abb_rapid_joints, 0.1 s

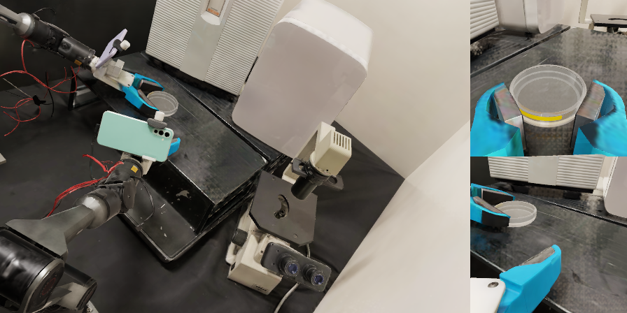R joints 22 61 -23 -35 -22 163, 361 -79 202, 83 49 -25, 50 -86 -3, 121. L joints -1 97 -56 81 -51 75, 470 30 193, 57 -77 -27, -80 -60 0, 94. Camera -175 -517 859, 69 27 -67, 61 -72 34
T_ROB_R: MoveAbsJ [21.7,60.7,-23.3,-35.2,-22.4,163.0], vmax, fine, tool0;
T_ROB_R: g_MoveTo 120.8;
T_ROB_L: MoveAbsJ [-1.5,96.9,-56.4,80.5,-50.6,75.0], vmax, fine, tool0;
T_ROB_L: g_MoveTo 93.7;

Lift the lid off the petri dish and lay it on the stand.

T_ROB_R: MoveAbsJ [22.1,60.0,-23.8,-34.2,-22.0,162.2], vmax, fine, tool0;
T_ROB_R: g_MoveTo 120.3;
T_ROB_L: g_MoveTo 82.0;
